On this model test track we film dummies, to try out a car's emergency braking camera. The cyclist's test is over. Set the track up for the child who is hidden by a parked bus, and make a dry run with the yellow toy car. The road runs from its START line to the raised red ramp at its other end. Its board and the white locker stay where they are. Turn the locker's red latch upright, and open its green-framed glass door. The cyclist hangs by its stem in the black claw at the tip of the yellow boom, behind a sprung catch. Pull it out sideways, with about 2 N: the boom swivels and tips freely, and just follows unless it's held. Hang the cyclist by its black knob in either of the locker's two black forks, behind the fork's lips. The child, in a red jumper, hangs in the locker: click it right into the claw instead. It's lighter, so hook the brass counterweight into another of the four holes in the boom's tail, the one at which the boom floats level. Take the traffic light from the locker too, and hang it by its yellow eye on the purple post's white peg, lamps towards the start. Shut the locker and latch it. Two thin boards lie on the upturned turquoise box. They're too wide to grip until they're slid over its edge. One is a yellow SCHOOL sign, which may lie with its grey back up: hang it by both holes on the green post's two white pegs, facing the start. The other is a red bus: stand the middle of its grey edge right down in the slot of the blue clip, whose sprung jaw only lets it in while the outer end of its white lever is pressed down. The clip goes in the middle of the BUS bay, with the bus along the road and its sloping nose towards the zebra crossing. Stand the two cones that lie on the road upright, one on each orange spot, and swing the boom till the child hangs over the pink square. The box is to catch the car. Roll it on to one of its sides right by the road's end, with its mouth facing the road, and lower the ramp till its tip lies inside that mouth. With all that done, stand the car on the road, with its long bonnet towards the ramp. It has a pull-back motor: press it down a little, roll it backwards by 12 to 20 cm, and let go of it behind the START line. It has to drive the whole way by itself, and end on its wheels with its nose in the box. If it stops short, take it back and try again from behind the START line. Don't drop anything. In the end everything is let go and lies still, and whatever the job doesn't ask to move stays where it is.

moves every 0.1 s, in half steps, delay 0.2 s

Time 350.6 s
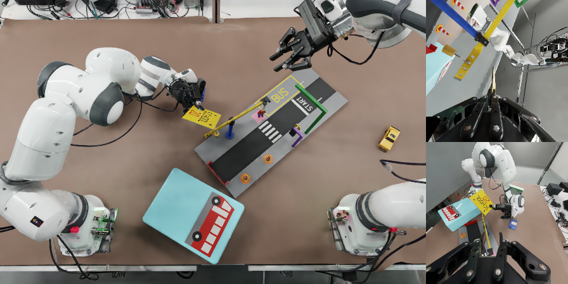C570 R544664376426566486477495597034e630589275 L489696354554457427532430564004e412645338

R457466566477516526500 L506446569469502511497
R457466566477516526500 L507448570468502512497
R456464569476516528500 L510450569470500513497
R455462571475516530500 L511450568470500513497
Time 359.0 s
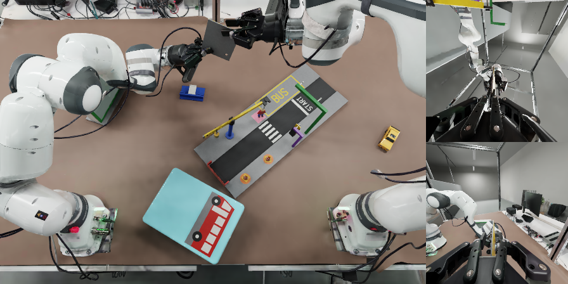C570 R507649396410530530532502595034e623591283 L498673398579446471534500594004e401635338

hold
R502498501500500500466
R502498501500500500466
R502500501500500500467
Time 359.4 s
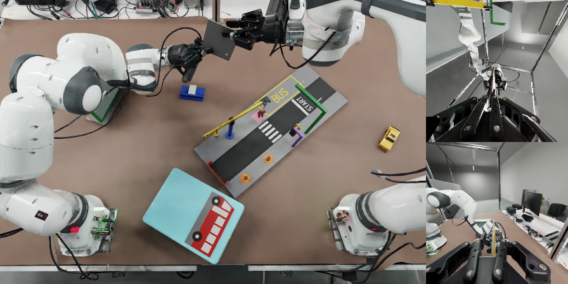C570 R508650395410530530532502595034e623591283 L498673398579446471534500594004e401635338

R502500501498500499482
hold
hold
hold
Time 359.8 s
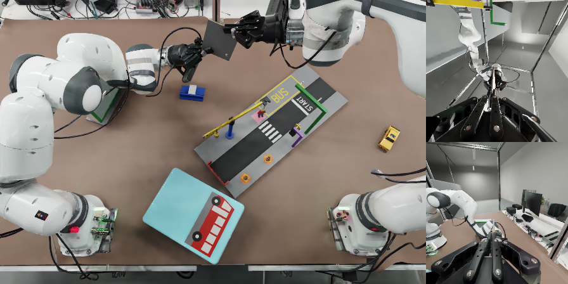C570 R508649395410530530532502595004e623591283 L498673397579446471534500594004e401635338

hold
hold
hold
hold
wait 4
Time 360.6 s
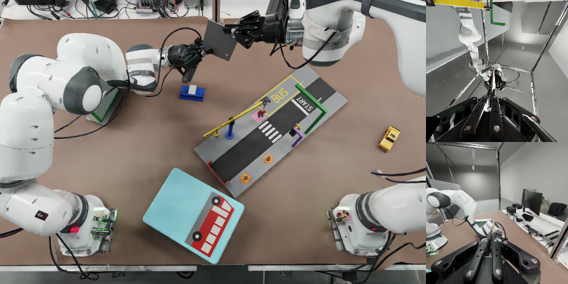C570 R508650395410531530532503595004e623591283 L498673397579446471534500594004e401635338

L500500500500500500531
L500500500500500500531
L500500500500500500531
L500500500500500500520
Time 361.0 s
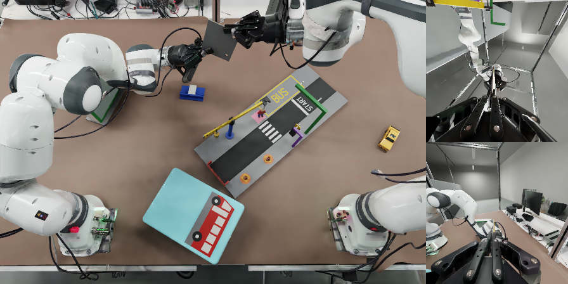C570 R508650395410531530533503595004e623591283 L498673397579446471534500594014e401635338

R493500496 L500500500500500500508
R491500495
R491500495
R493500496
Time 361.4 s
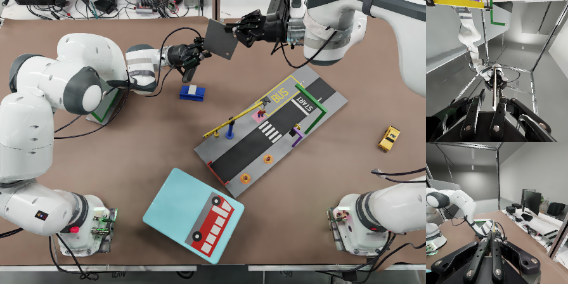C570 R509650396410531530533503594004e623590283 L498673397579446471534500594034e401635338

R493500496
R495500497
R496500498
hold
hold
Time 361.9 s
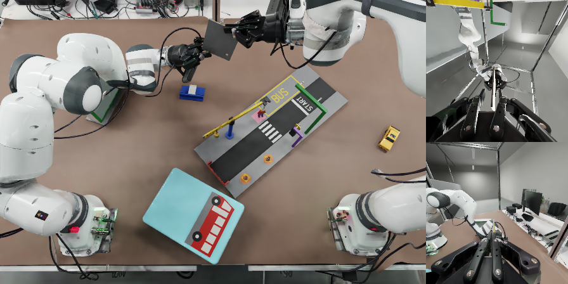C570 R508650395410531530532503595004e623590283 L498673397579446471534500594034e401635339

hold
L483512507
L466524513
L468522512
L463530514
L466534511
L468536508
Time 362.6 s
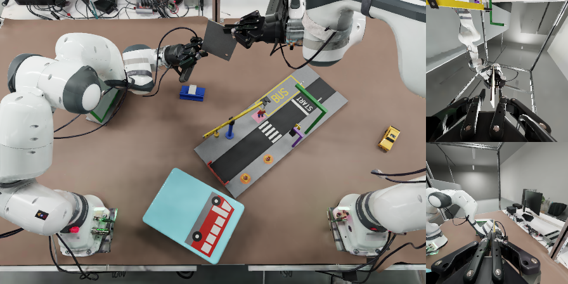C570 R508650395410531530532503595004e623590283 L493675400580446473533501594034e400635339

L472536505
L482530504
L486526504504506502500
L489522503504506502500
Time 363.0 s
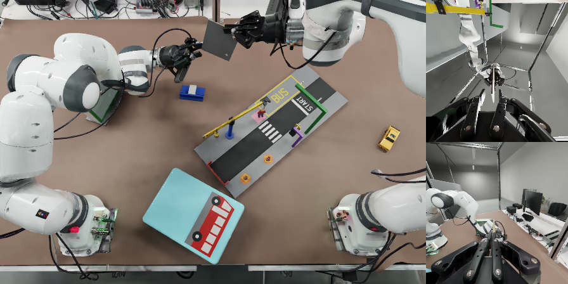C570 R508650395410531530532503595004e623590283 L488678401580446474532502595034e398636340

L489522503504506500500
L488522505504506500500
L487526507503506499500
L490526506504506500500
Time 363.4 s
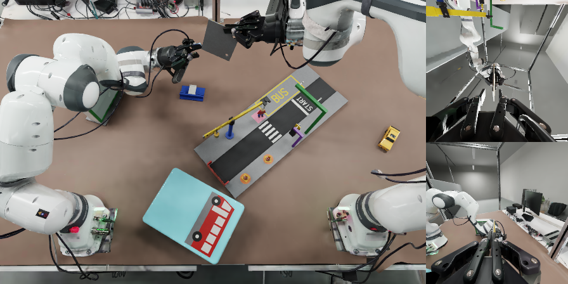C570 R508650395410531530532503595004e623590283 L486679401580446473533502595034e398637341

L494522503504506500500
L498518504504506500500
L504516502504506500500
L504514502504506500500
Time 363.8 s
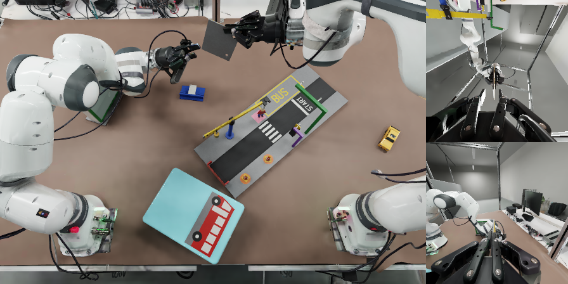C570 R508650395410531530532503595004e623590283 L485680402580446474532502595034e397638342

L504514502504506500500
L504514502504506500500
L504512502504504500500
L503508504
L501504503
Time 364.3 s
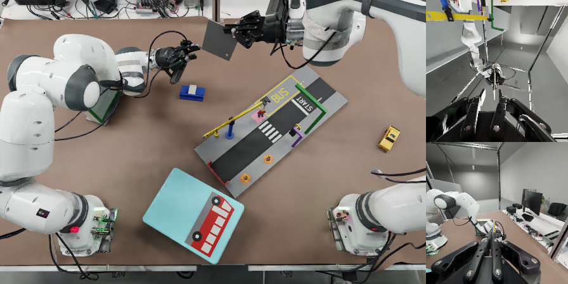C570 R508650395410531530532503595004e623590283 L485682402580447472534501594034e397639342

hold
hold
L500496500
hold
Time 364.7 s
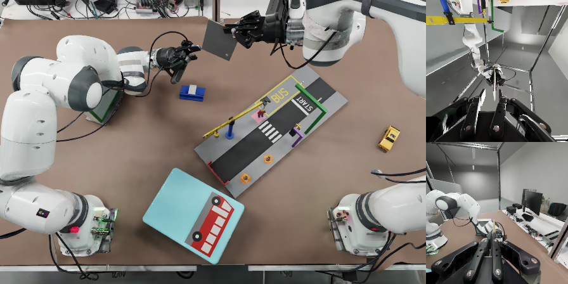C570 R508650395410531530532503595004e623590283 L485683402579447471535500594034e397641343

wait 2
R511506506497502494497
R525514509492504486497
R541524513485506478497
R552530513479506472497
R557530513476508469497
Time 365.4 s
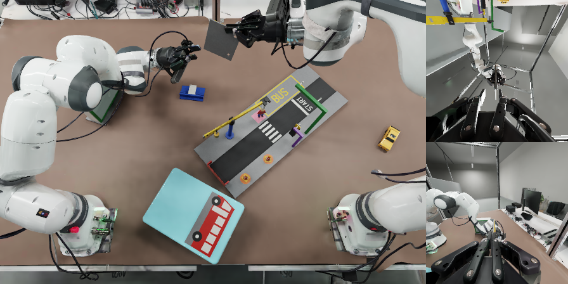C570 R511652397413538530534504594004e623590283 L485682402579447471535500594034e397641343

R562528511477508467497
R563526509476510469497 L516500491507498504500
R565524510478510470497 L532504483514498508500
R564524508478510470497 L551508473524496511500
